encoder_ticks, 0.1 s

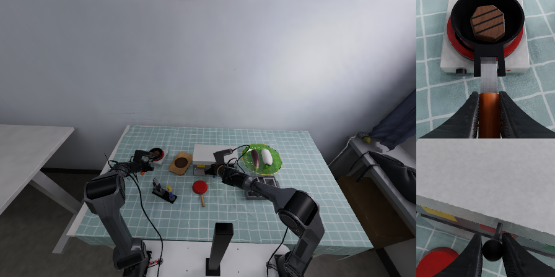R joints 44 105 -72 -47 26 64, 392 -5 146, 68 21 -70, 31 -95 1, 18. L joints 23 109 -58 -78 25 101, 445 383 61, 65 -14 -75, -21 -98 0, 17. Camera -110 38 865, 70 0 -71, 2 -100 2
2548,3243,1231,1510,2342,2771,18,2306,3288,1383,1165,2329,3202,17

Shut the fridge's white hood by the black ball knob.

2547,3250,1236,1510,2338,2772,6,2313,3275,1381,1158,2338,3208,1
